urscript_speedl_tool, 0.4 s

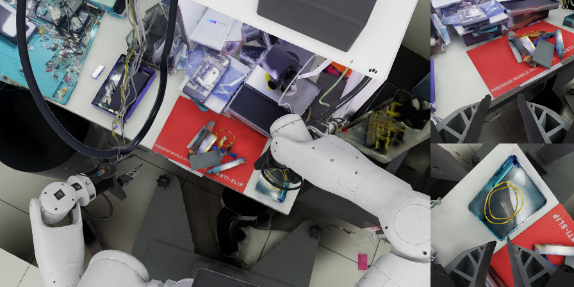R 166 1163 235, -1 100 2, -92 0 -39, 18. L -222 1176 245, 64 56 53, 58 11 -81, 36. Camera 1261, 0 97 24, 100 0 0

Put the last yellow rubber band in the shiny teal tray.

speedl(in_tool([-0.182, 0.162, 0.007, -0.03, -0.20, -0.27]), a=5) # right
rq_move(196) # right
speedl(in_tool([0.000, 0.000, 0.000, 0.00, 0.00, 0.00]), a=5) # left
rq_move(146) # left
